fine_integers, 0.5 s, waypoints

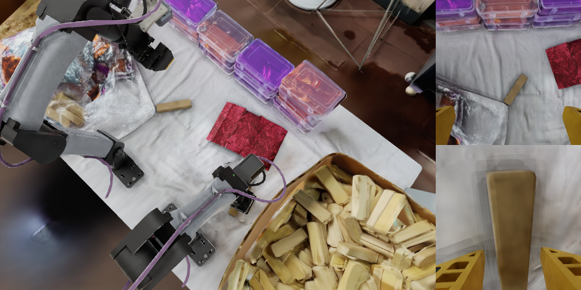R 186 -205 23, 5 -24 -97, 26 -93 24, 47. L 276 203 307, 45 -2 -89, -2 -100 1, 93. Camera 98 -202 893, 19 19 -96, 71 -71 0
18579,-20480,2260,28707,3946,243,4668,27612,20272,30653,30369,-235,7277,9300

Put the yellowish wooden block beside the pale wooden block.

19125,-19570,3197,28740,4027,405,1788,27695,21382,30353,30480,-953,6689,9300
